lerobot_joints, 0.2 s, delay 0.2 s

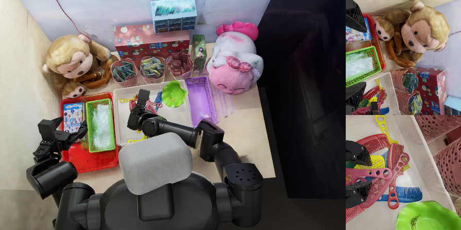R joints -43 0 77 -67 -102 -5 -73, 465 77 28, 44 -8 -90, -37 -93 -10, 30. L joints 18 11 30 -153 -15 75 -56, 380 350 266, 79 -19 -58, -25 -97 -1, 92. Camera 28 -47 1313, 30 -1 -95, -9 -100 -1
{"right_j1.pos": -43.0, "right_j2.pos": -0.2, "right_j3.pos": 77.4, "right_j4.pos": -67.2, "right_j5.pos": -101.6, "right_j6.pos": -5.4, "right_j7.pos": -73.1, "right_grip.pos": 33, "left_j1.pos": 18.5, "left_j2.pos": 10.6, "left_j3.pos": 29.7, "left_j4.pos": -153.5, "left_j5.pos": -14.5, "left_j6.pos": 74.6, "left_j7.pos": -55.7, "left_grip.pos": 100}

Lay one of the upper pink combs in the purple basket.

{"right_j1.pos": -43.8, "right_j2.pos": -0.3, "right_j3.pos": 78.7, "right_j4.pos": -67.1, "right_j5.pos": -103.0, "right_j6.pos": -6.2, "right_j7.pos": -72.6, "right_grip.pos": 0, "left_j1.pos": 18.5, "left_j2.pos": 10.6, "left_j3.pos": 29.7, "left_j4.pos": -153.5, "left_j5.pos": -14.5, "left_j6.pos": 74.6, "left_j7.pos": -55.7, "left_grip.pos": 100}
